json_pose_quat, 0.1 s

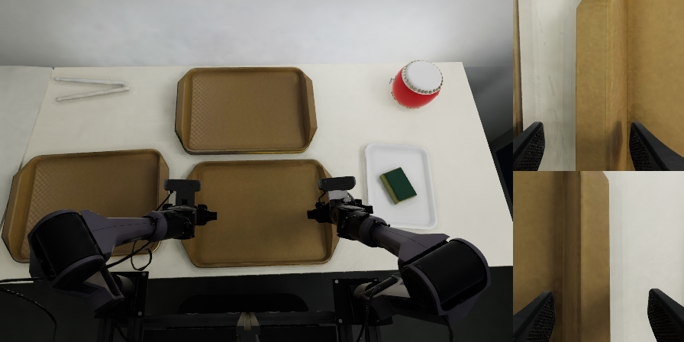R 235 -247 52, 40 -10 -91, 8 -99 15, 64. L 210 168 38, 35 17 -92, 6 -99 -16, 61. Camera -12 -13 942, 36 -1 -93, 3 -100 2
{"right": {"position": [0.235, -0.247, 0.052], "rotation": [0.065, 0.976, 0.055, 0.202], "gripper": 0.064}, "left": {"position": [0.210, 0.168, 0.038], "rotation": [0.084, -0.980, -0.016, -0.179], "gripper": 0.061}}

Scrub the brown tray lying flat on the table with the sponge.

{"right": {"position": [0.244, -0.276, 0.069], "rotation": [0.048, 0.977, 0.075, 0.191], "gripper": 0.071}, "left": {"position": [0.214, 0.161, 0.050], "rotation": [0.069, -0.981, -0.018, -0.180], "gripper": 0.056}}
